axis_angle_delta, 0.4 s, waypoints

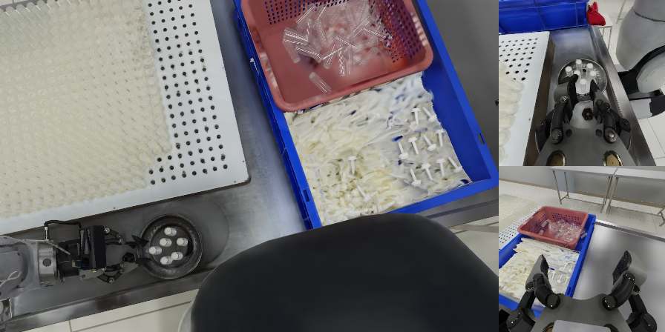R 354 -446 251, 90 36 -25, 37 -93 1, 121. L 228 220 57, -8 -94 -34, -100 9 0, 20. Camera 189 28 936, 17 -4 -98, -21 -98 0

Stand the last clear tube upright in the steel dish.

left position: 0.1 5.4 5.6; rotation: 0.99 -0.10 -0.02 6.2; gripper: 6.0
